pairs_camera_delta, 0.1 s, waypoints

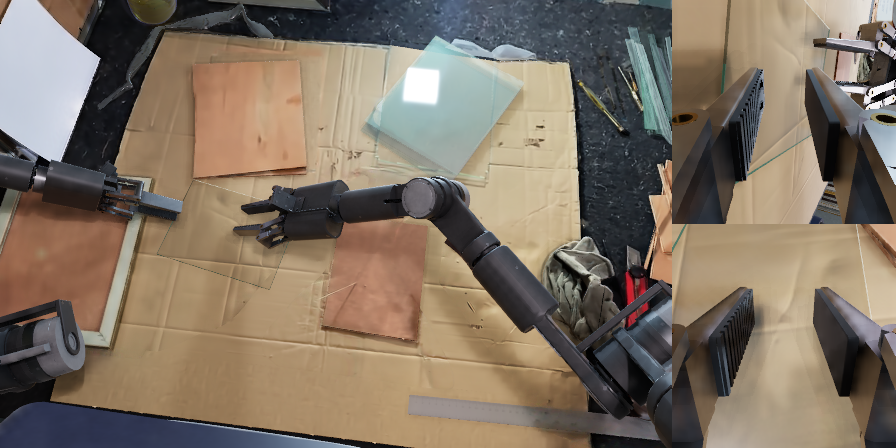R -149 -7 1054, -79 8 61, 24 -87 43, 34. L -274 -24 1047, 89 22 39, 45 -38 -81, 23. Camera 975, 0 -44 -90

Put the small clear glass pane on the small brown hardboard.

R: position x=-21 y=-3 z=+3 rotation rx=+0.5 ry=-4.9 rz=-6.2 grip=+13 | L: position x=-1 y=-1 z=+0 rotation rx=+0.0 ry=-0.6 rz=+0.4 grip=+1
